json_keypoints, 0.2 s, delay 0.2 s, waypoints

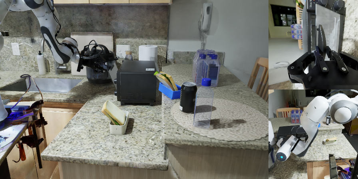R 514 481 177, 90 -33 -28, -28 5 -96, 26. Camera 516 -901 512, 12 94 -33, 99 -12 0
{"arm": {"points": [405.9, 520.8, 210.7, 520.5, 480.1, 199.1, 507.7, 482.6, 154.9]}}

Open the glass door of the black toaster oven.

{"arm": {"points": [399.0, 522.1, 196.2, 511.7, 481.6, 183.7, 507.9, 482.2, 164.1]}}
